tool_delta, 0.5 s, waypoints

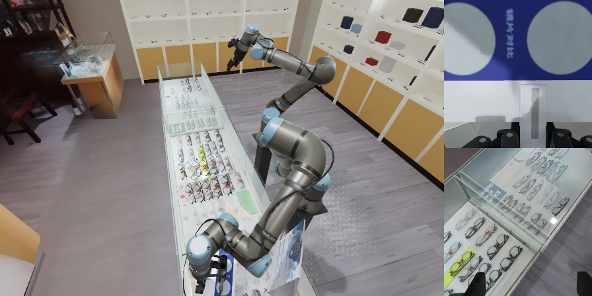R 67 611 1494, -38 88 28, 59 0 81, 88. L -74 964 279, 1 100 0, -10 0 -100, 24. Camera 1023, 0 67 74, 100 0 0

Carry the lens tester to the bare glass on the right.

R500500500500500500500 L500501477500500500476
